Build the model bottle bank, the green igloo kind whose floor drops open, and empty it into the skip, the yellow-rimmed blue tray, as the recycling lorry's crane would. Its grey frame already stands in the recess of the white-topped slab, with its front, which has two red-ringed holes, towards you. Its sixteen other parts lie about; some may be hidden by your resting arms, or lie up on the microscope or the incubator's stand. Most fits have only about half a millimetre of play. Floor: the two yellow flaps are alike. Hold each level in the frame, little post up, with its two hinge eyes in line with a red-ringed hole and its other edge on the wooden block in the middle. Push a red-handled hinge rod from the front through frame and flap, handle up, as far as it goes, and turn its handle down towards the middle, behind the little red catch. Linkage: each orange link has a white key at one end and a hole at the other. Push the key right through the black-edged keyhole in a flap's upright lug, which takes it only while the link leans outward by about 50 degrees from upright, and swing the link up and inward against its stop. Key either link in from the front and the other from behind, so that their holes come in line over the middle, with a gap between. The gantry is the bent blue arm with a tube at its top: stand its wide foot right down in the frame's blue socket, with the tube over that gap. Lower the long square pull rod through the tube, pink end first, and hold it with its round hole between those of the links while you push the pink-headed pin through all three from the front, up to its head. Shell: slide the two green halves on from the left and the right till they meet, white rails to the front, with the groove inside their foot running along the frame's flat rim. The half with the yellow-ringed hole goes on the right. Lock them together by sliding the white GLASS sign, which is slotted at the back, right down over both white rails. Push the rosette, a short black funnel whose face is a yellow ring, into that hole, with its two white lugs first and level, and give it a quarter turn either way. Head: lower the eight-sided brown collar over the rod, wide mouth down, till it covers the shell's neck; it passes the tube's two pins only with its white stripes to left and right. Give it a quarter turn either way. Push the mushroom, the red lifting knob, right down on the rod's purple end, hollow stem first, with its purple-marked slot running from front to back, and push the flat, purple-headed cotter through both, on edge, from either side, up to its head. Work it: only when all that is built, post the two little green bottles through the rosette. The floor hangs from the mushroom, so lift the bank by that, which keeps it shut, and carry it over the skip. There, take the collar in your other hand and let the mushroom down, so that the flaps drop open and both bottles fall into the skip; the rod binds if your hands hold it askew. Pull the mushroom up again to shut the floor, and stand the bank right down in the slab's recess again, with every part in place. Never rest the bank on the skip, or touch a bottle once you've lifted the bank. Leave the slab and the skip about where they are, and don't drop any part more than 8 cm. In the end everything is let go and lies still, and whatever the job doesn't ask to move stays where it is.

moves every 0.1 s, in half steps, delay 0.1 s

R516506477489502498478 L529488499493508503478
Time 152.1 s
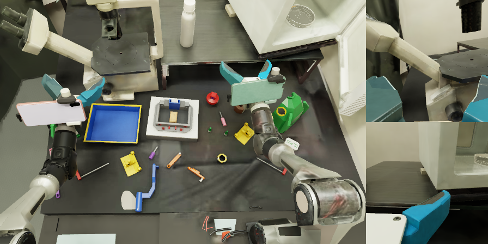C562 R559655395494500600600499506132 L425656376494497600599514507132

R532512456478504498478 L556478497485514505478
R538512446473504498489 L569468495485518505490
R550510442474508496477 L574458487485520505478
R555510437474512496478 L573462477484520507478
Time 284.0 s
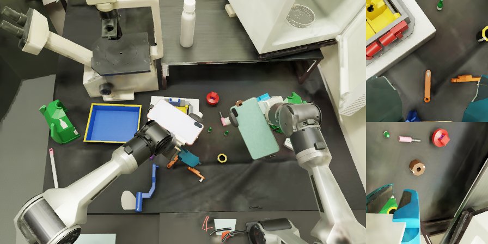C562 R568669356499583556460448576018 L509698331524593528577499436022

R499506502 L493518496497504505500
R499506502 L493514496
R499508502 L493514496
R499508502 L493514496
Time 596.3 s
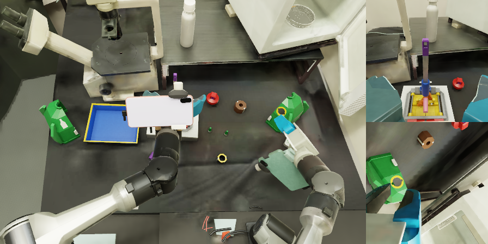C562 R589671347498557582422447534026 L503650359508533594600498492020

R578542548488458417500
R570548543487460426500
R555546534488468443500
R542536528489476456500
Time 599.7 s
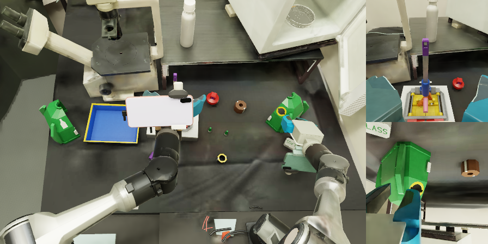C562 R603684356505565576400500507026 L503650359508533594600498492020

R507500504
R506500506
R507500504
R508508510
R508516514
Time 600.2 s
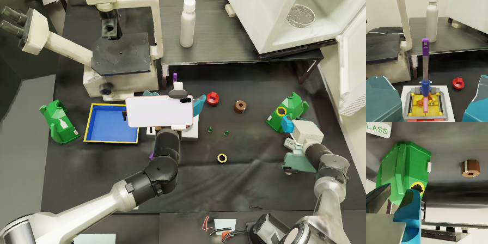C562 R603684356505565576400500507026 L503650359508533594600498492020

R508520514
R505520510
R503524507
R501526506
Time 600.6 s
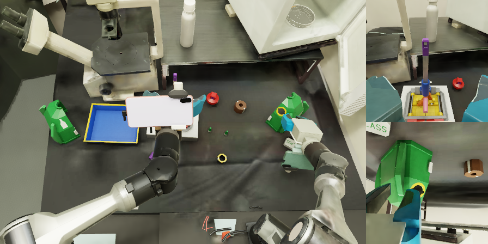C562 R604686358506564577400501507026 L503650359508533594600498492020

R501528506
R501524503
R501520503
R500516500
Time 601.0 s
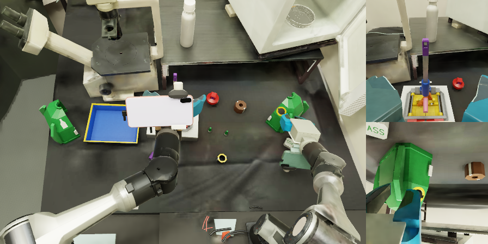C562 R605688360506564577400501507026 L503650359508533594600498492020

R499514497
R499512497
R499512497
R499512497
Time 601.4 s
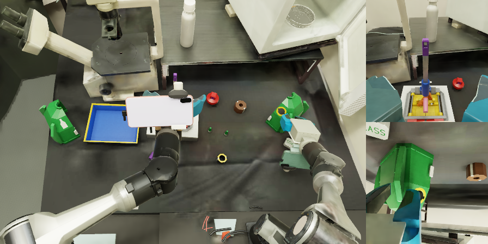C562 R605689360507564577400502507026 L503650359508533594600498492020

R499512497
R499512497
R499512497
R497512498
R497512498
R499512497
R499512497
R499512497
R499512497
R499512497
R499512497
R499510497
R499506497
hold
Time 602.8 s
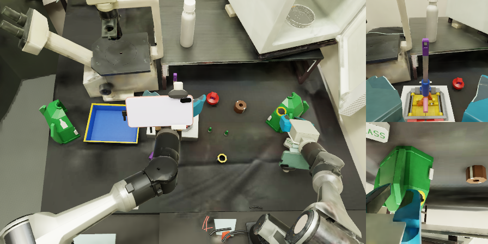C562 R605690360507565576400502507026 L503650359508533594600498492020

hold
R500500500500500500494
R500500500500500500494
R500500500500500500488
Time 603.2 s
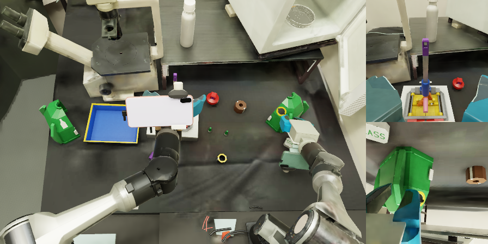C562 R605690359507565576400502507022 L503650359508533594600498492020

R500500500500500500488
R500500500500500500491
R500500500500500500493
R500500500500500500494
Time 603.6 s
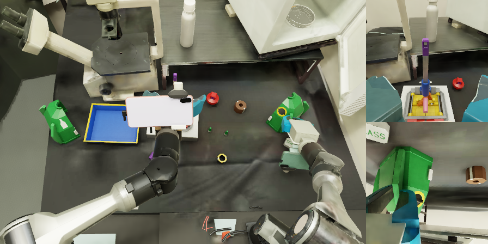C562 R605690359507565576400502507009 L503650359508533594600498492020

R500500500500500500495
R500500500500500500495
R500500500500500500504
hold
hold
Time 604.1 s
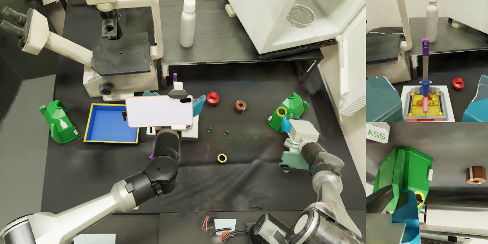C562 R605690359507565576400502507008 L503650359508533594600498492020

hold
R500498500 L477506481492502509500
R500496500 L456512461487502518500
R500494500 L439520446483504525500
R500488500 L431534444479504527500
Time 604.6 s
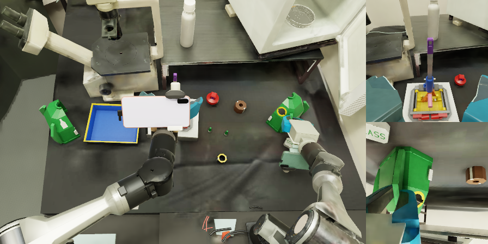C562 R605690359507565576400502507008 L499649355507537593600502491020

R500480500 L429544444474504526500
R500474500 L428548446475506525500
R499476502 L448538463481504519500
R481452507507492500500 L445542471479504515500
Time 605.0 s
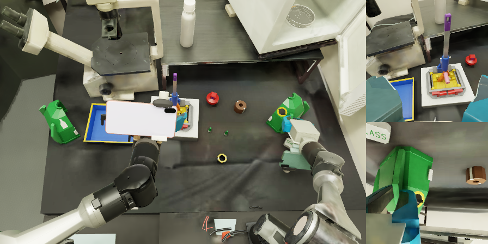C562 R605690359507566575400502507008 L488653346505548588598514487020

R464428513513486498500 L438546471474502515500
R452408517515482498500 L426554464471504517500
R466426517513486498500 L447542472478502512500
R460432511510484499500 L448544477477502507500
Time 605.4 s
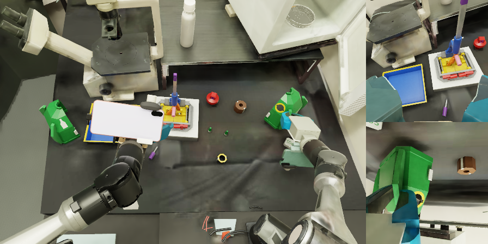C562 R600682360502563578400501502008 L479657341503558581597518484020

R446430507510480499500 L446546481475502503500
R434420504511478497500 L438550478470504503500
R451436503510484499500 L460538485477504503500
R446444500508482498500 L473532490480506495500
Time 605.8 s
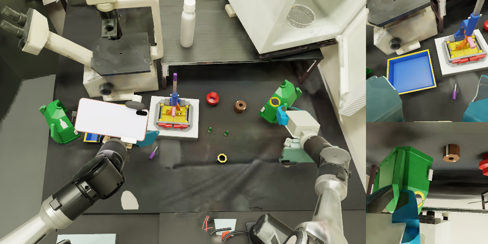C562 R592674361493560579400500492008 L469663338501569572597518481020

R437446496507478497500 L474528496480508490500
R426440494505476496500 L471524498479508485500
R444450496504482498500 L485512502487506487500
R439460493504482498500 L503506499490512487500
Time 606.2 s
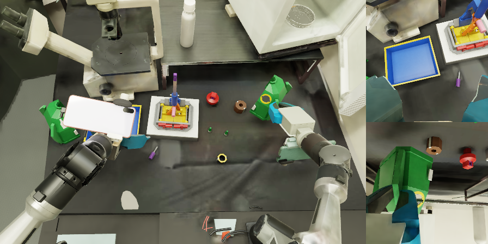C562 R582669360484559579402500480008 L463668336506578562597511477020

R431466490502478497500 L515506495492518486500
R420464489502474497500 L517506492491522485500
R441468492504480498500 L517502496494516487500
R440476491503480499500 L511500502498508492500
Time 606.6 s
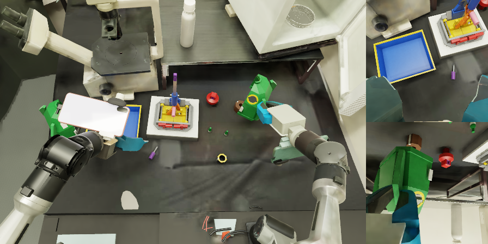C562 R571666359475561575405500468008 L464670333516582555595503468020

R431482490502476497500 L506496506
R417484489502472497500 L502496508
R440482491504480498500 L500496507
R441490492503480499500 L500496507
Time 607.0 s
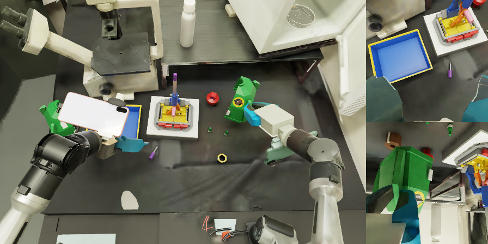C562 R559667357465562570410499456008 L465670333519582554594501465020

R435498491501478498500 L500498507
R422504490500472496500 L502498508
R443502493501480498500 L502498508
R454510495502482497500 L500498507
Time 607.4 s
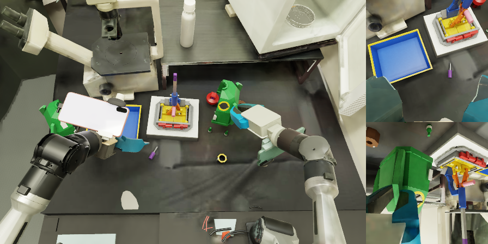C562 R548668354456563564417499444008 L465670333519582554594501465020

R458516495500484496500 L500498507
R456518494500484496500 L502498508
R461516495501486498500 L502498508
R471510498502490497500 L500498507
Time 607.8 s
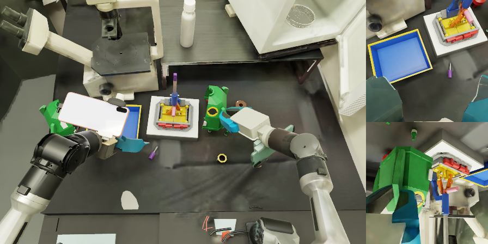C562 R540672352451565558423499436008 L465670333519582554594501465020

R478504501504494498500 L500498507
R482502506 L500498507
R489502507 L502498508
R489500510 L500498507
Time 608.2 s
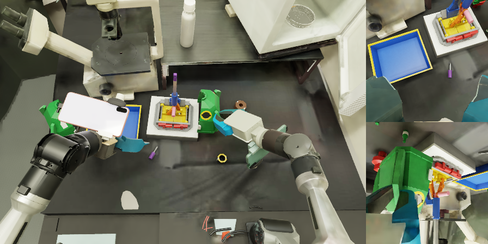C562 R536674351449565556426500432008 L465670333519582554594501465020

R489500510 L500498507
R489500510 L500498507
R489500510 L503496507
R494496510 L503496507
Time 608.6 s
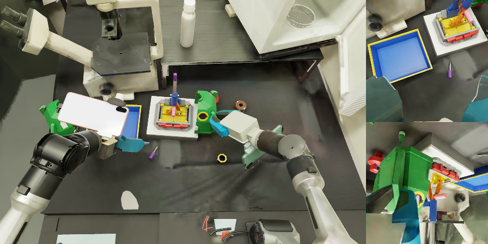C562 R534676351449565556427501432008 L465670333520582554594500465020

R499492509 L503498507
R502492508 L500498507
R502492508 L501498506
R502490508 L501498506
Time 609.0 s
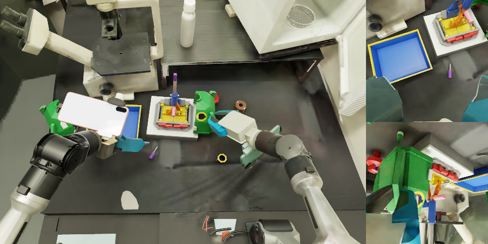C562 R533677351449565556427502432008 L465670333520582554594500465020

R502490508 L501498506
R502490508 L501498506
R502490508 L501498506
R502490508 L501498506
R503490507 L501498506
R503490507
R503490507
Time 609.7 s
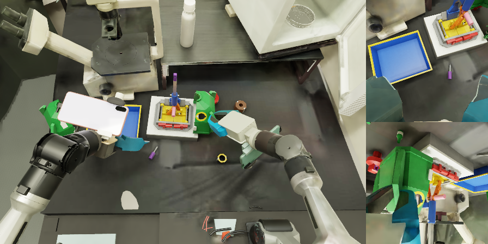C562 R533677351449565556427501432008 L465670334520581555594500466020

R503490507
R503490507
R501490506
R501492506
R501492506
R501492506
R501492506
R501492506
R501492506
R502492504
R502492504
R501492506
R500494504
R500500504
R499508506
R497516505
R496522502501502498500
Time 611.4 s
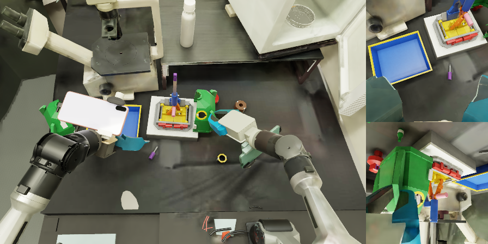C562 R533677352449564557425501433008 L465669334520581555594500466020

R497518501
R496510502
R494506501
R493504500
